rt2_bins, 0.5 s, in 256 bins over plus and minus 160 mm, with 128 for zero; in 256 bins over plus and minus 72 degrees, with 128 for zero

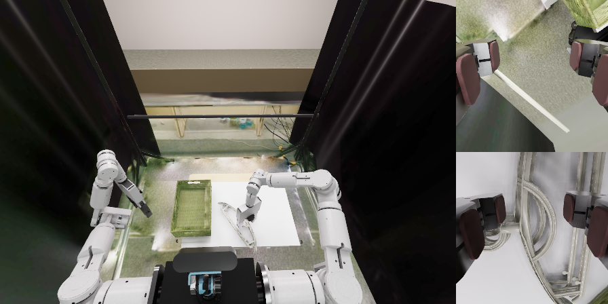R 425 -200 41, 0 0 -100, -45 89 0, 88. L 444 434 258, -7 -4 -100, -64 -76 7, 102. Camera -74 -44 1298, 68 -4 -73, -4 -100 1

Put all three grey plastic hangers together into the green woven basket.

0 128 128 110 128 128 128 51 128 128 128 128 128 128 0
